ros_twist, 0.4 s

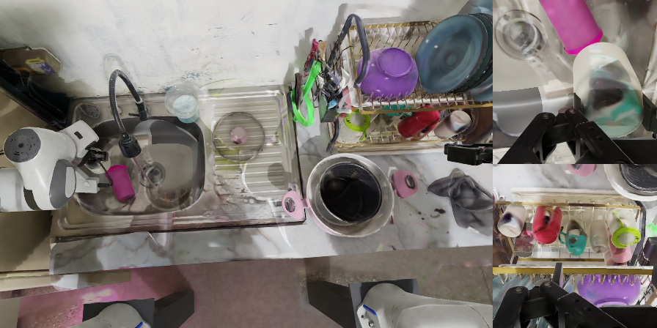R 347 -448 540, 46 0 -89, -1 100 -1, 87. L 501 464 222, 27 9 -96, 10 99 11, 56. Camera 164 9 1101, 30 -2 -95, -7 -100 0

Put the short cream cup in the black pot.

right_twist: {linear: {x: 0.007, y: -0.052, z: -0.078}, angular: {x: 0.00, y: 0.02, z: 0.62}}
right_gripper: {position: 0.087}
left_twist: {linear: {x: -0.143, y: -0.196, z: 0.138}, angular: {x: 0.05, y: 0.13, z: -0.27}}
left_gripper: {position: 0.016}
